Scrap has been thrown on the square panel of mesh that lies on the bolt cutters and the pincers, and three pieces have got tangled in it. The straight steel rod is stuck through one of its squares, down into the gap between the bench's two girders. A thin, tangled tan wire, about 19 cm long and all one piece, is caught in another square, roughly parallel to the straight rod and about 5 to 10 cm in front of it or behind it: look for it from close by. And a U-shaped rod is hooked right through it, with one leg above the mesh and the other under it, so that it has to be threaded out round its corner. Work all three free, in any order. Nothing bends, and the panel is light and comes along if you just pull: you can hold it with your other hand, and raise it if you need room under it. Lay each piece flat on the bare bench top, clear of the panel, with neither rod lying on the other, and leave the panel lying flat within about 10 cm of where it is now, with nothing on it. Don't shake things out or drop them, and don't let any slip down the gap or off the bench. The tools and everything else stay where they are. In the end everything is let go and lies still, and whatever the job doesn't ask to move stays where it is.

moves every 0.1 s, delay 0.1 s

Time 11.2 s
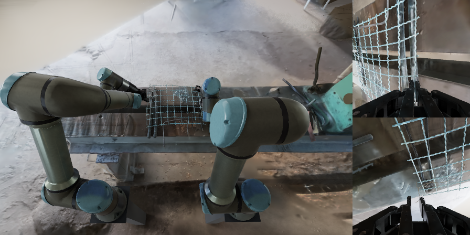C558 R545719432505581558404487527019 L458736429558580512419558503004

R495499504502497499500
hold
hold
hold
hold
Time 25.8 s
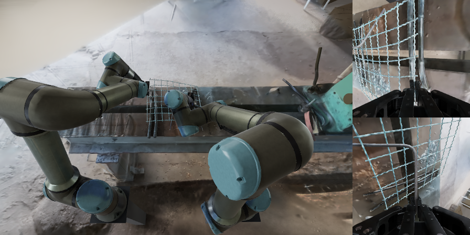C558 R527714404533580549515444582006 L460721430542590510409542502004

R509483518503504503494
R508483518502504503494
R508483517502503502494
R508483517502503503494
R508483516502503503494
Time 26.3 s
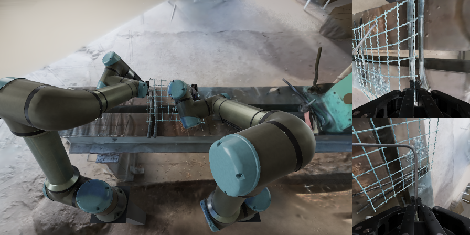C558 R531707412533580550521442578006 L460721430542590510409542502004

R508483517502504503494
R508483516502503502494
R506488511
R503495504
hold
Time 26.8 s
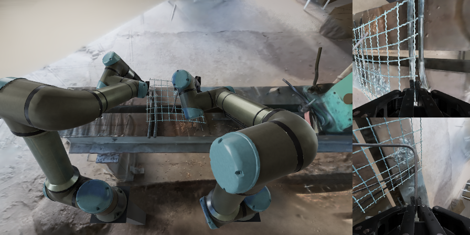C558 R534701418532580551527441576006 L460721430542590510409542502004

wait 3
R510500506498500502494 L500504500500500499496
R520502512495500503494 L499507500500500498496
R536503522491499506494 L499510500500500497496
R544505527489498507494 L498511500500500496496
R554506533487498508494 L498512500500500496496
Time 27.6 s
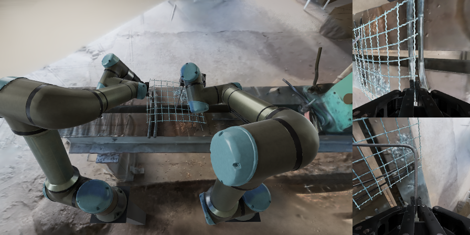C558 R542702424528585545529448580006 L460723429545589510411545502004

R555507533487498508494 L498512500500500496496
R556510534487498508494 L499512500500500496496
R555515533487497508494 L499512500500500496496
R552523531488498508494 L498512500501500496496
R549529529488498507494 L498512500501500496496
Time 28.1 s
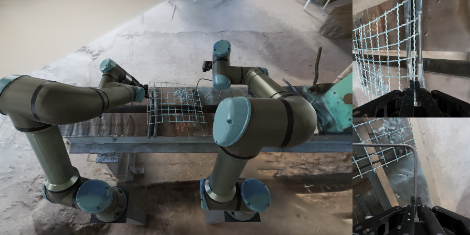C558 R566706439516595528531469590006 L460728429550586510414550503004

R543537525489498507494 L498512500500500496496
R540541524490498506494 L498512500500500496496
R537546522491499506494 L498512500500500497496
R536547522491499505494 L498512500501500496496
R534546520492499505494 L498512500500500497496
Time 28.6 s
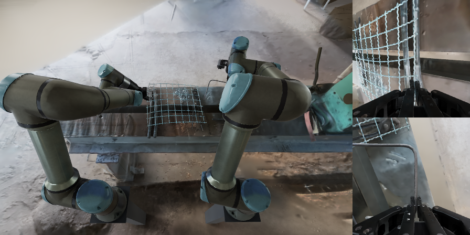C558 R585723451506599512531487594006 L459733429555582511417555503004

R533545519492498505494 L498511499500500496496
R523540513494499504494 L499507500
R515535509496499502494 L500504500
R505527502
R503523502
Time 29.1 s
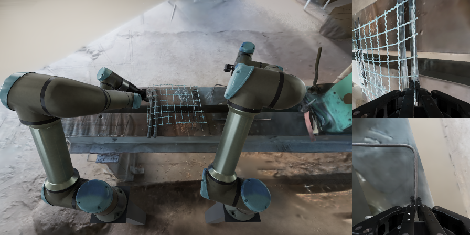C558 R596741458500600503529497596006 L458736429559580511419559503004

R500513500
R500507500
hold
hold
hold
R500501499500500500517 L500500500500500500518
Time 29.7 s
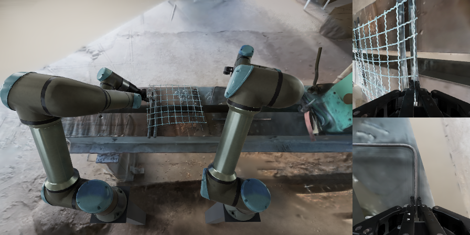C558 R596746458500600503529498596006 L458736429559580511419559503004

R500501499500500500517 L500500500500500500518
R500501500500500500516 L500500500500500500518
R500499501500500500506 L500500500500500500506
R500500500
hold
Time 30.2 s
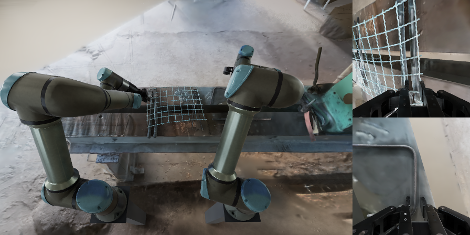C558 R596746458500600502529498596023 L458736429559580511419559503022

hold
hold
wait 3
R500491500 L495494499
R500482500 L491488498
R500464500 L483476497
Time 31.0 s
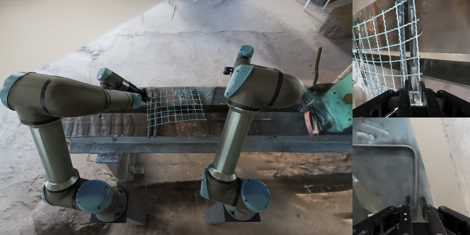C558 R596745458500600502529498596023 L458735429558580511419559503022

R500454500 L479468497
R500444500 L474462496
R500443500 L473461496
R500451500 L476466496
R500460501 L480472497
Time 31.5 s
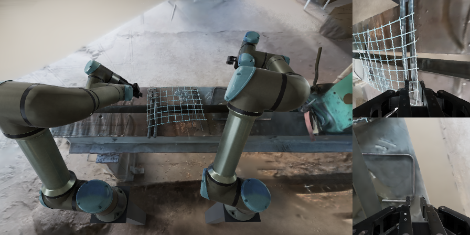C558 R596723458500600502529498596023 L447721427558580511419558503022

R500479500 L489485498
R500490501 L496493499
hold
hold
hold
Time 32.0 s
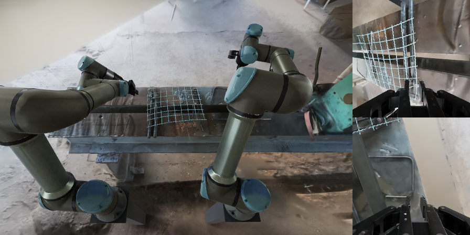C558 R596716458500600502529498596023 L444716426558580511419559503022

hold
hold
hold
hold
hold
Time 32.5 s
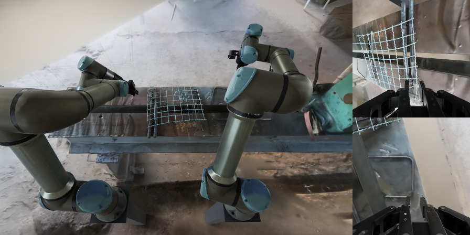C558 R596716458500600502529498596023 L444716426559580511419559503022

hold
hold
hold
hold
hold
